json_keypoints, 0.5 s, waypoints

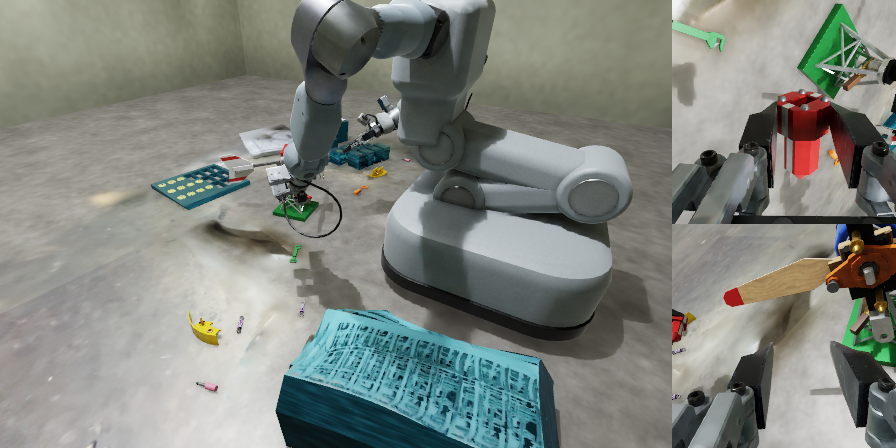R 308 -39 295, 58 66 -48, 52 -75 -41, 37. L 314 274 230, 44 -49 -75, 60 -46 65, 30. Camera -277 1069 770, 41 -73 -54, -87 -49 1
{"right": {"points": [238.4, -118.2, 353.6, 293.0, -17.9, 307.0, 322.4, -60.8, 283.8]}, "left": {"points": [261.2, 332.3, 320.1, 329.5, 262.5, 246.0, 299.5, 285.5, 213.5]}}

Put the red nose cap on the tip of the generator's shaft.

{"right": {"points": [238.6, -127.0, 399.3, 257.9, -17.9, 345.3, 276.6, -54.8, 306.9]}, "left": {"points": [190.6, 261.7, 338.8, 261.7, 171.1, 303.9, 253.7, 174.0, 285.8]}}
